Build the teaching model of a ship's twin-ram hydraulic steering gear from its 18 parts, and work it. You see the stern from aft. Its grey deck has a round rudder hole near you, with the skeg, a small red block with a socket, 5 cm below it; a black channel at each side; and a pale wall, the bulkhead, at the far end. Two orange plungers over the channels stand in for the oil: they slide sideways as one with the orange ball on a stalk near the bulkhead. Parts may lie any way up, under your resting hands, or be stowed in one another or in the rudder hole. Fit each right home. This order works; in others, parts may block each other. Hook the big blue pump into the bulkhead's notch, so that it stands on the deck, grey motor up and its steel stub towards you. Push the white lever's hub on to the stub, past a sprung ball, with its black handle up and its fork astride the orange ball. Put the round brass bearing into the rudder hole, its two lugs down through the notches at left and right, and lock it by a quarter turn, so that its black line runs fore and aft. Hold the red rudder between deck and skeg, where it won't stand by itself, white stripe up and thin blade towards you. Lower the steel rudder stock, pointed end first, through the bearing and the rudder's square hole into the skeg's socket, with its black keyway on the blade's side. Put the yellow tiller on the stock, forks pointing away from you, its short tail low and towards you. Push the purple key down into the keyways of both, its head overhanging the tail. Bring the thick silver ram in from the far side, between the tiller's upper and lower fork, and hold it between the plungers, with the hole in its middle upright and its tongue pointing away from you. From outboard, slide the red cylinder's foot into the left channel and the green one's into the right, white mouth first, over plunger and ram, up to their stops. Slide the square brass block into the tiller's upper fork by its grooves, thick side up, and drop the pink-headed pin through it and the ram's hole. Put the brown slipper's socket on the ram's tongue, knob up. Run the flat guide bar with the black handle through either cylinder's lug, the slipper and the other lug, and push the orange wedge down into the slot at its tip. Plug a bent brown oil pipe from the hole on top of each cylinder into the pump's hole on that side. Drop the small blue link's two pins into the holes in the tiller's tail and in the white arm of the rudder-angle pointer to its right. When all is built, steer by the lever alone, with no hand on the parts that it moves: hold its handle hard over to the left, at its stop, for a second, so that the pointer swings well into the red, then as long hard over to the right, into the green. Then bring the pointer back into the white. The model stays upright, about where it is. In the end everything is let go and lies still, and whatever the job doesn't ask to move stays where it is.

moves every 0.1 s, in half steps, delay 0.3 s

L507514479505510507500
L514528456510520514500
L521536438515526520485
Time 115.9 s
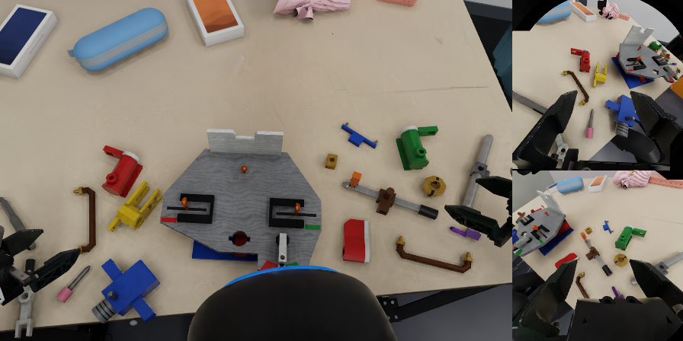C562 R580645318440553559577519561080e588624251 L432644297552549570586470458080e434625229

L521532436519528521485
L516518456514520516491
L516520462514518516500
L520526462512518514500e513496467
L520532458510518514500e515494466
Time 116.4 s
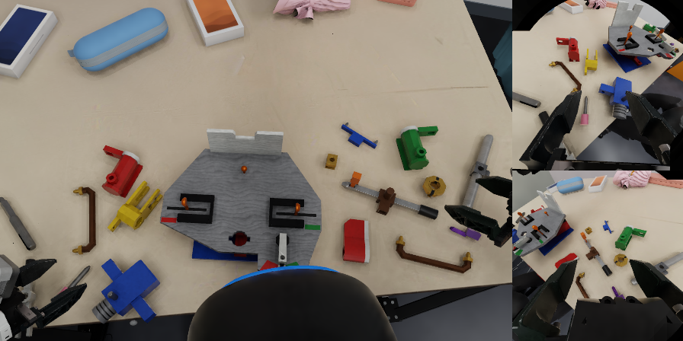C562 R580645318440553559577519561080e588624251 L436652286557549566581481444066e438628220

L524526471509516509500
L524522485511512508500
L522522489507510507500
L518520490503510507500e501496492
L516518490503508505500e497490493
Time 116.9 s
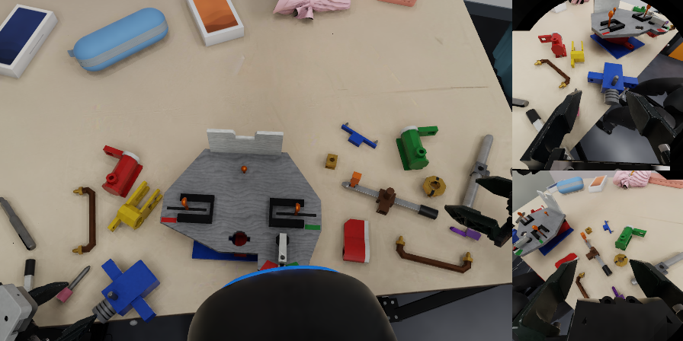C562 R580645318440553559577519561080e588624251 L440657279560549563575492434066e441628215

L513516492502506502500
L515512494504506501500
L513512494504506503500
L511512494
L507510495
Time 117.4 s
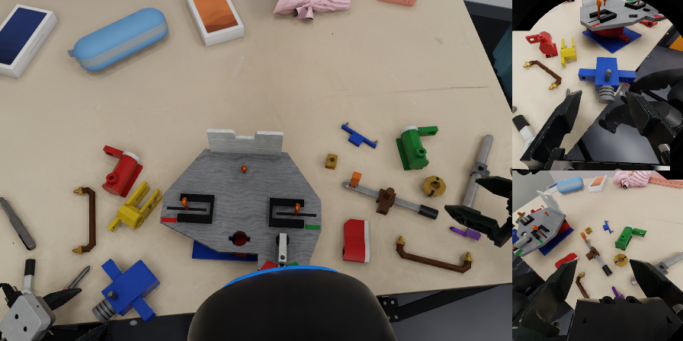C562 R580645318440553559577519561080e588624251 L443661278561550561571497430066e442628214

L505506497
L503504496
L503502496
L503502496
L503502496
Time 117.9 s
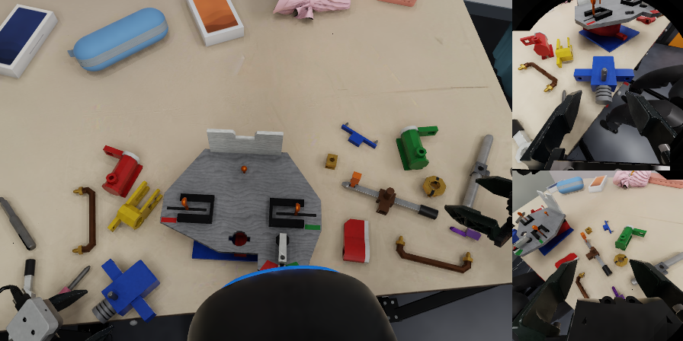C562 R580645318440553559577519561080e588624251 L444662277562550560570499429066e443629214

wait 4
L507508509
L514514516
L517518521
L510512512
L509510509
L509510509
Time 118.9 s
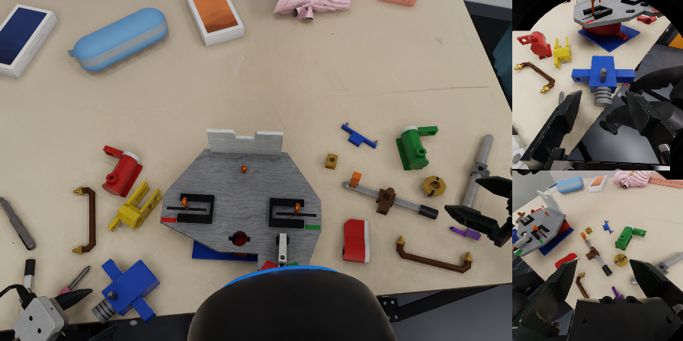C562 R580645318440553559577519561080e588624251 L446664279562550560570499429066e443630214

L510510512
L510508512
L510508512
L512510512
L509506509
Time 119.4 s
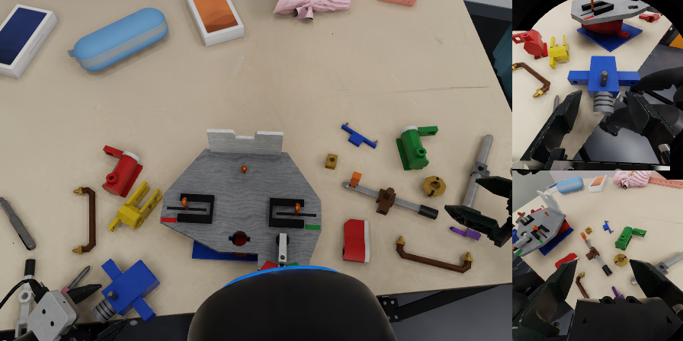C562 R580645318440553559577519561080e588624251 L448666281562550560570499429066e443631215

L503504505500500500460
L500500502500500500460
L500500502500500500460
L500500502500500500460
L500500502500500500460
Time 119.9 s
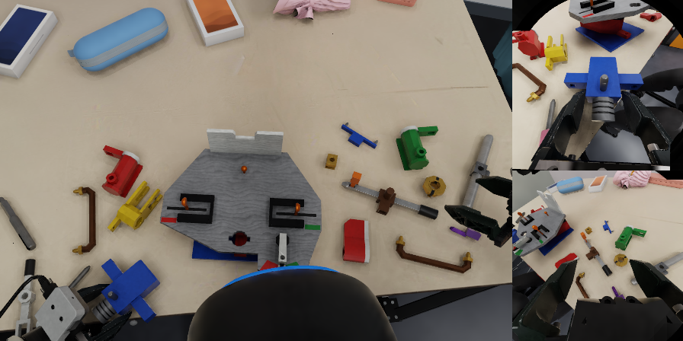C562 R580645318440553559577519561080e588624251 L450667282562550560570499429044e444632216

L500500502500500500460
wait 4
L500480500
L500458498
L507448507507510509490
L516448518514522518490
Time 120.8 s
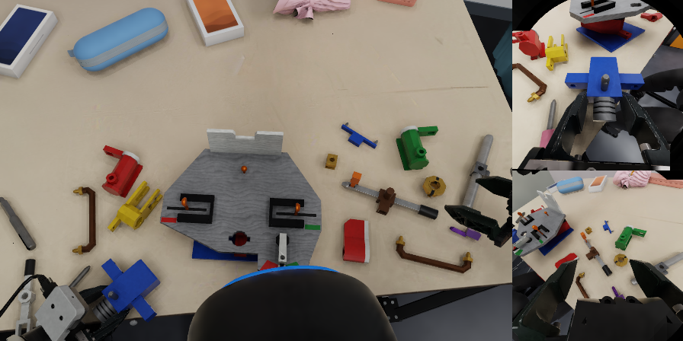C562 R580645318440553559577519561080e588624251 L450667282562550560570498429044e443632216

L521456523516528527490
L521462523516530531490
L523464525516530531490
L524464528516532531490
L527466526516532531490
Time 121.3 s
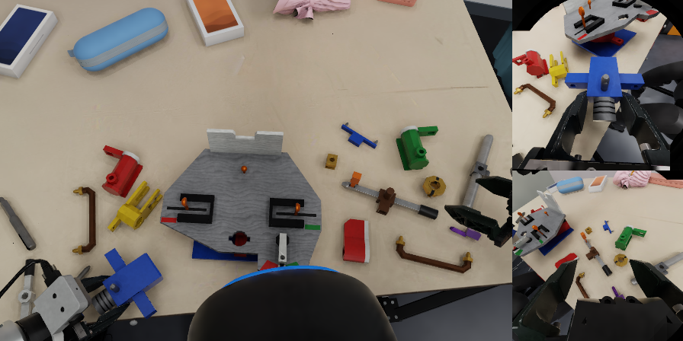C562 R580645318440553559577519561080e588624251 L453658284563556554559511420044e440628217

L529468526514530530490
L531470527514530530490
L530470529514530530490
L530470529516530531490
L530472529514530530490
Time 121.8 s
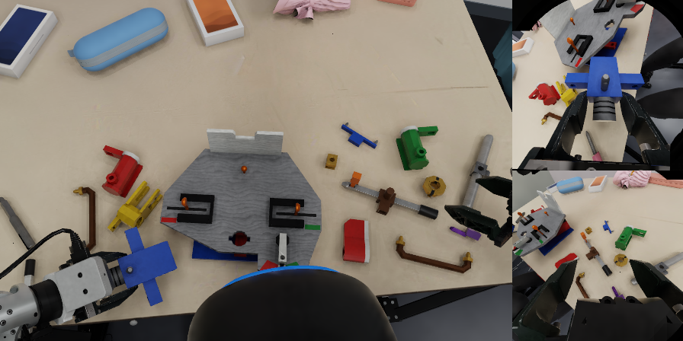C562 R580645318440553559577519561080e588624251 L458652290562564546536529411044e435625223

L532474531514530530490
L532476531514530530490
L532478529512530530490
L530480529512530532490
L530480531512530532490
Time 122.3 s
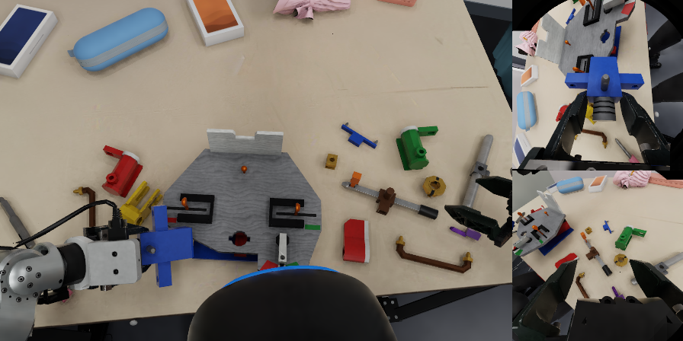C562 R580645318440553559577519561080e588624251 L465645297556572540506545411044e431620234

L530484531510528532490
L530486533510528532490
L527488534510528532490
L525488536512528532490
L525486538514528532490e519470561
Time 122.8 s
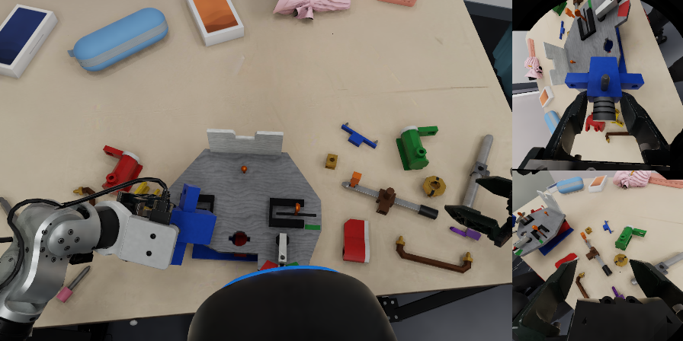C562 R580645318440553559577519561080e588624251 L474638305547581535470552420044e432615250

L525484538514528532490e520464557
L525486538514528532490
L529488539512528530490
L527486540514528530490
L524482542516528531490e532458545
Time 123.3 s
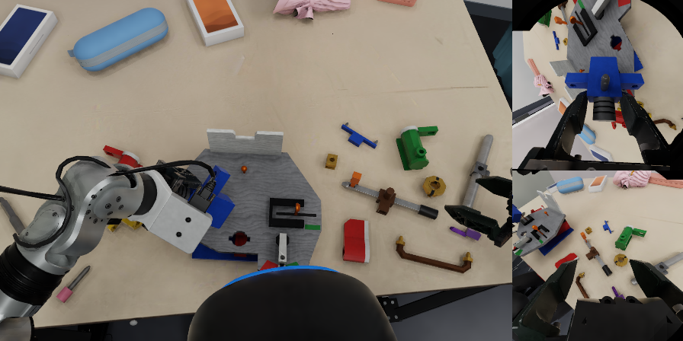C562 R580645318440553559577519561080e588624251 L481635312536587533441548435044e436610264

L522482544517528533490e533452539
L522486542517528533490
L526490542516528531490
L522486544516528531490
L522482544518528531490e544456529
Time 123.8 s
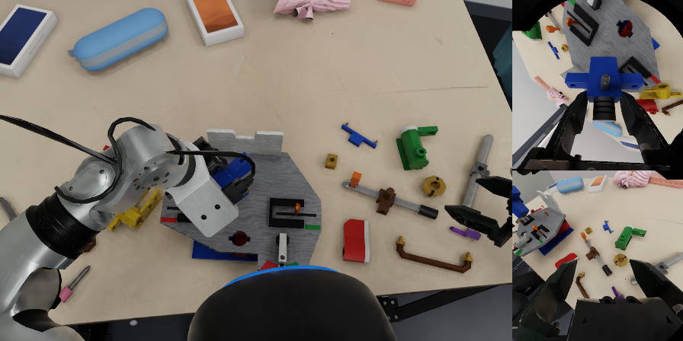C562 R580645318440553559577519561080e588624251 L487632319524591535420539454044e443604274

L518484543518528531490e543452522
L518488541516528529490
L512492528511520520490
L508488527512516518490
L508484527514516516490
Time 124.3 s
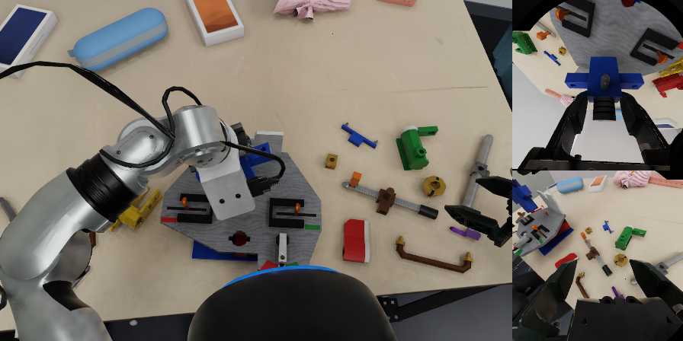C562 R580645318440553559577519561080e588624251 L494631327511591540404520480044e453598281

L514482528514518516490
L507482523510512512490
L507484521510510512490e520476503
L507484521510510512490e520476503
L507486521512512514490
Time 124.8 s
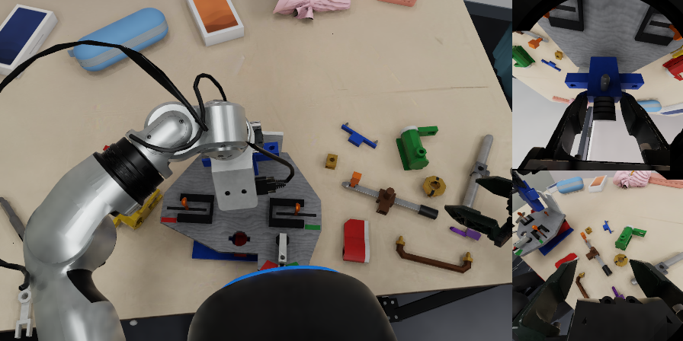C562 R580645318440553559577519561080e588624251 L496632331506590543401510493044e459595283

L507488521510514514490
L505484519511510510490
L504482515509506505490
L500480512508500501490
L501480510506500501490
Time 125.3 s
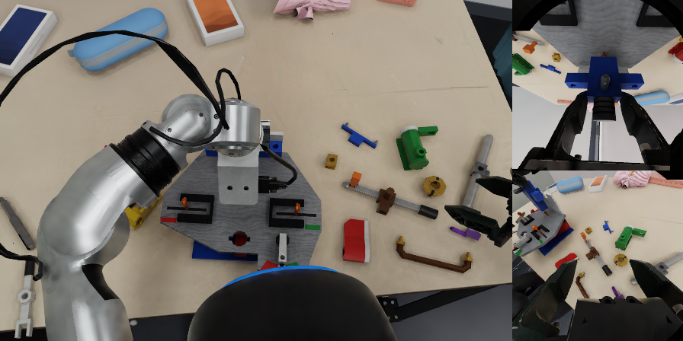C562 R580645318440553559577519561080e588624251 L498633334503589546400501504044e463593284

L503480508
L503480508506500501490
L501486506
L499492504
L500494502
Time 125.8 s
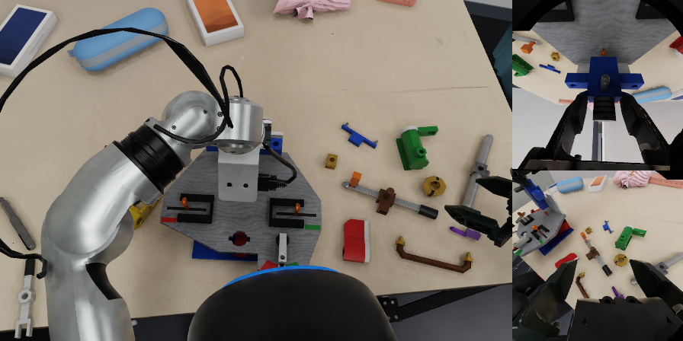C562 R580645318440553559577519561080e588624251 L498631335502588548400499505044e464592285

L500496502
hold
hold
hold
hold
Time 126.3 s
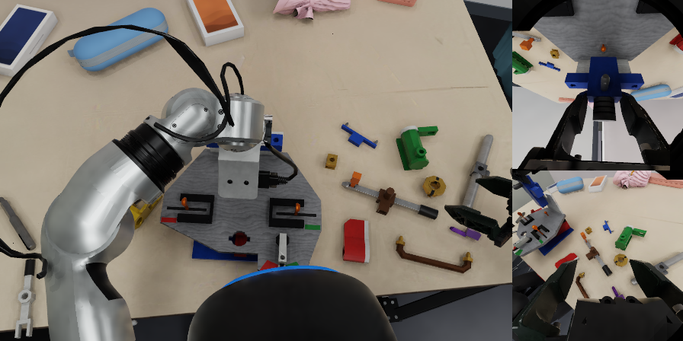C562 R580645318440553559577519561080e588624251 L498631335501587549400499504044e464592285

L500496502502498498490
L497492506
L499494504
L497496504
L499504504
L501506506
L501510508
L499516508
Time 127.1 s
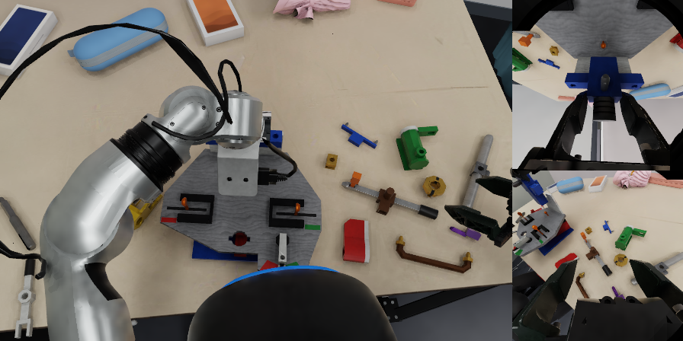C562 R580645318440553559577519561080e588624251 L497629336502587550400500503044e465592285

L497526506
L497536504
L498530502
L498526500
L498526500
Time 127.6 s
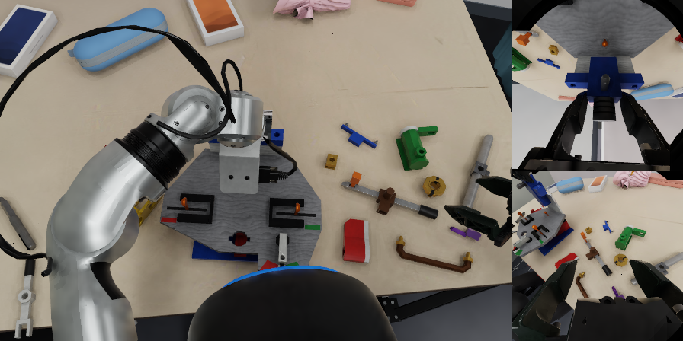C562 R580645318440553559577519561080e588624251 L498632337502586550400500504044e465593285

L498524500
L496520501
L498520500
L498522500
L498522500
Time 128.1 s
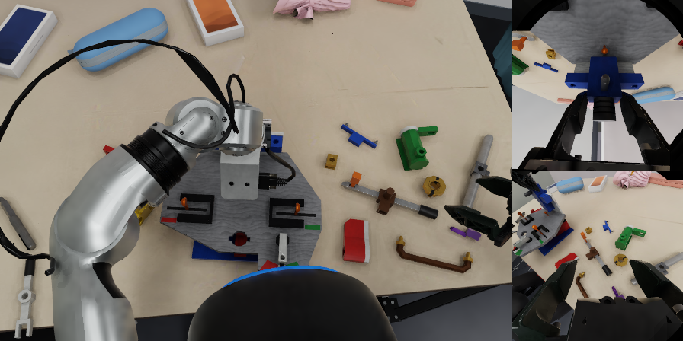C562 R580645318440553559577519561080e588624251 L498636337502586550400500504044e465595285

L498526498
L499528496496498499490
L499526496
L499524496
L499512496
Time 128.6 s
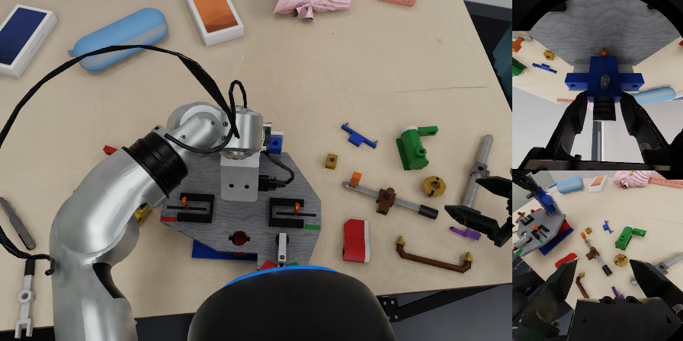C562 R580645318440553559577519561080e588624251 L498638338502586551400500504044e465596285

L499512496
L499512496
L499512496
L499510496
L499510496
L499510496
L499508496
L499508496
L499508496
L498508498
L498508498
